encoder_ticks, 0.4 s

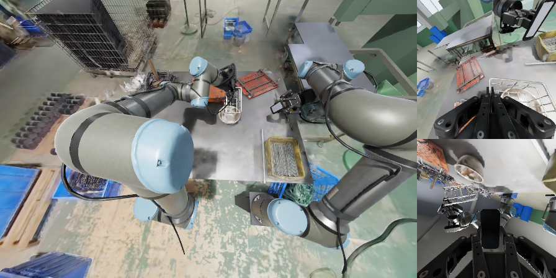R joints -104 -129 -70 -154 144 -15, 497 -320 240, -38 92 -9, -86 -39 -33, 45. L joints -98 -110 -101 -26 55 73, 635 -99 229, 34 -65 -68, -93 -11 -36, 4. Camera 66 6 753, 41 6 -91, 6 -100 -4
865,579,1248,292,3685,1881,45,937,796,899,1747,2672,2875,4

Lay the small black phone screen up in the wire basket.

865,579,1248,292,3685,1881,5,945,784,868,1812,2642,2897,0
